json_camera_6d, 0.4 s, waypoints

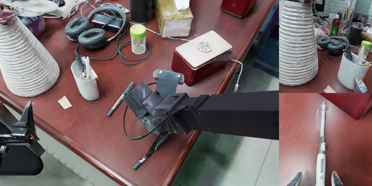R 71 30 686, 19 -16 97, 96 23 -15, 34. L -279 31 519, 10 -80 59, 99 2 -15, 88. Camera 597, 0 -57 -82
{"right": {"position": [0.071, 0.030, 0.686], "rotation": [0.202, -0.959, -0.199, 0.961, 0.233, -0.147], "gripper": 0.034}, "left": {"position": [-0.279, 0.031, 0.519], "rotation": [-0.108, -0.600, -0.793, 0.989, 0.018, -0.148], "gripper": 0.088}}

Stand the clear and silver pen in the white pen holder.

{"right": {"position": [0.073, 0.032, 0.687], "rotation": [0.192, -0.961, -0.200, 0.960, 0.226, -0.163], "gripper": 0.035}, "left": {"position": [-0.279, 0.031, 0.519], "rotation": [-0.108, -0.599, -0.793, 0.989, 0.018, -0.148], "gripper": 0.088}}
